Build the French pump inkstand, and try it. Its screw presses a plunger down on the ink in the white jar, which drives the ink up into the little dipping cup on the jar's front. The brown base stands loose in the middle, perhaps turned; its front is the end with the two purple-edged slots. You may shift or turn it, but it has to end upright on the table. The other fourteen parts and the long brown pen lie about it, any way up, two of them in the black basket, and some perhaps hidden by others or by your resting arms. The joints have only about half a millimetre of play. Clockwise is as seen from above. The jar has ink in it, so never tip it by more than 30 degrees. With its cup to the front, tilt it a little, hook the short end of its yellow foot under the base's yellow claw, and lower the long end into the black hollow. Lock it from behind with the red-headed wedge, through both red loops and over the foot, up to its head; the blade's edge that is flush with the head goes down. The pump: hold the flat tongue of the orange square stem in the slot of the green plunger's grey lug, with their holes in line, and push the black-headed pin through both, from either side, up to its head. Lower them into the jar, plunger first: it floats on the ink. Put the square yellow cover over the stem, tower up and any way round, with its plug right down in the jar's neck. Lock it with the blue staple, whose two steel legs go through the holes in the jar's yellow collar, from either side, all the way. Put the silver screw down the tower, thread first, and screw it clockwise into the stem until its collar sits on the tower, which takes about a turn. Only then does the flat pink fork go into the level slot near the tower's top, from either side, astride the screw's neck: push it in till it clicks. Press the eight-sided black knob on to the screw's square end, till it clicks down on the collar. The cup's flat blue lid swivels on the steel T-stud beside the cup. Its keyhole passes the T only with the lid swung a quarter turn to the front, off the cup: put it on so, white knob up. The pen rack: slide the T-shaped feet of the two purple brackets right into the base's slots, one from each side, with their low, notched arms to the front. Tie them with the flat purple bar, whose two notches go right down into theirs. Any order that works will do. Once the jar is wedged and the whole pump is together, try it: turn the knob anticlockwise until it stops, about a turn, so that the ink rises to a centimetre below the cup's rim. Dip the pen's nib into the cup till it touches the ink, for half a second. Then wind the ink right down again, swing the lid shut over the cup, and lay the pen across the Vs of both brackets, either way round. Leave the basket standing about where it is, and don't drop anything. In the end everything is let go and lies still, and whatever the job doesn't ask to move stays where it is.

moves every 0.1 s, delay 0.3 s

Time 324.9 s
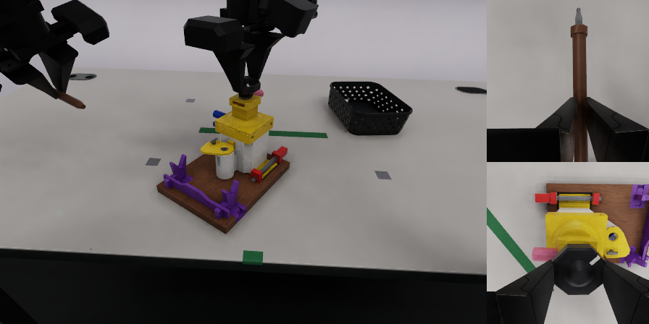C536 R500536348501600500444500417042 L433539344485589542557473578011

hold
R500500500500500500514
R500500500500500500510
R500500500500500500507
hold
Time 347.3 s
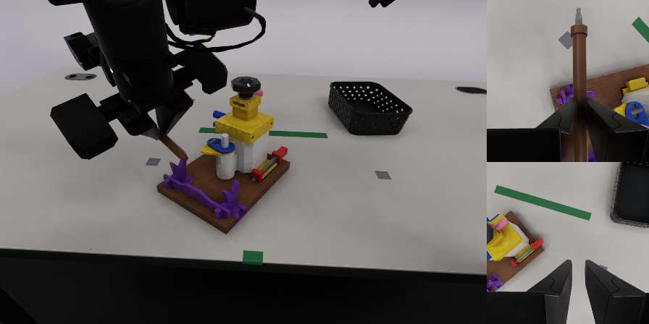C536 R544509346490590541597500525014 L475548329490589544573476564010

R525522507501498500500 L517524496500492498491
R514514504 L507517498500497500491
R510514503 L503506500
R510515503
R512517503
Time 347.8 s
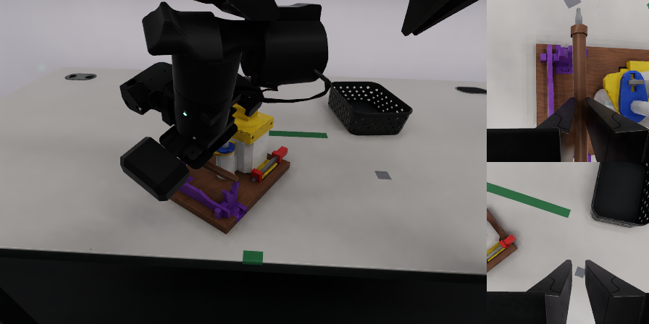C536 R559518350488590542596499528014 L487556327485589542557473578011

R508510502
R505508502500498500500
R505508502
R504508502
R503507502
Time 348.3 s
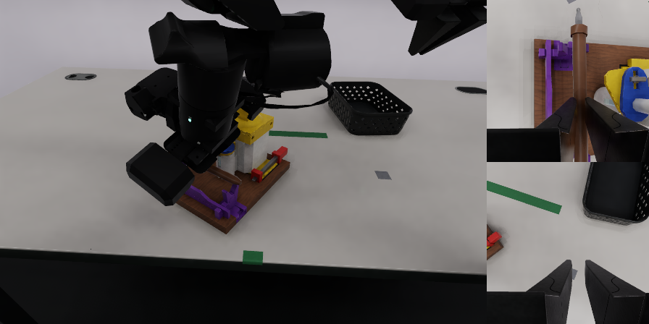C536 R564524351488590542596499529014 L487557327485589542556473578011

R502506501
R502506500
R503505501
R502505501
R502503501
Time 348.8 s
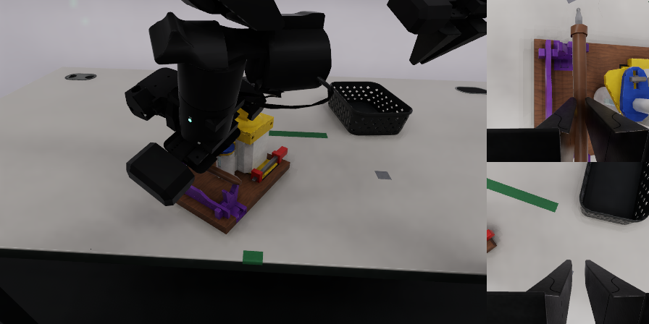C536 R566527351488590542595499530014 L487557327485589542556473578011

R500502501
hold
hold
hold
hold
